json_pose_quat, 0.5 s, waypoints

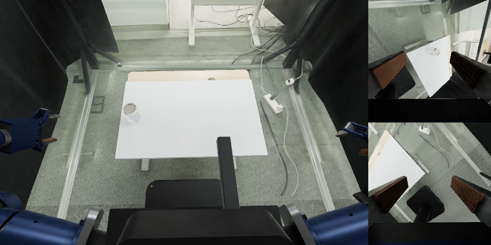R 231 -508 417, 28 -1 -96, -66 -72 -19, 75. L 315 451 394, 54 -11 -83, 79 -26 55, 75. Camera 14 19 1007, 45 -1 -89, -2 -100 0
{"right": {"position": [0.231, -0.508, 0.417], "rotation": [0.050, -0.918, 0.369, -0.133], "gripper": 0.075}, "left": {"position": [0.315, 0.451, 0.394], "rotation": [0.215, 0.770, 0.568, 0.195], "gripper": 0.075}}

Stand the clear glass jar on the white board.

{"left": {"position": [0.385, 0.394, 0.278], "rotation": [0.334, 0.608, 0.717, 0.074]}}
